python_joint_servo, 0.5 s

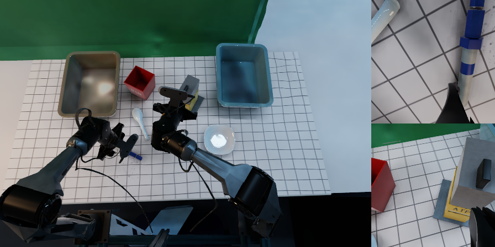R joints 51 112 -92 -53 64 89, 394 -28 180, 74 -21 -64, -27 -96 1, 2. L joints -15 94 -56 1 55 102, 272 218 53, -1 1 -100, -89 46 1, 43. Camera 73 -32 878, 33 -2 -94, -3 -100 1
right.servo_j([0.885, 1.958, -1.601, -0.917, 1.116, 1.562])
right.gripper.move(0.002)
left.servo_j([-0.257, 1.649, -0.976, 0.009, 0.961, 1.774])
left.gripper.move(0.043)

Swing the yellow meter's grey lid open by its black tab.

right.servo_j([0.708, 1.957, -1.727, -0.859, 1.014, 1.298])
left.servo_j([-0.269, 1.727, -0.899, 0.015, 0.786, 1.766])
left.gripper.move(0.042)
